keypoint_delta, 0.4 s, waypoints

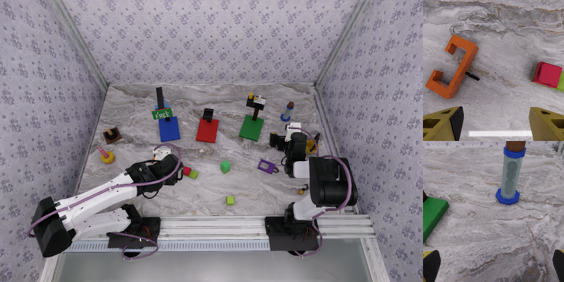R 328 886 549, 9 45 89, 100 -4 -8, 93. L -188 848 356, -3 84 54, 100 5 -3, 55. Camera 957, -1 86 50, 100 1 0

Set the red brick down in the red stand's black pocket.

R500500500500500500500500500 L539501515542502456559513498
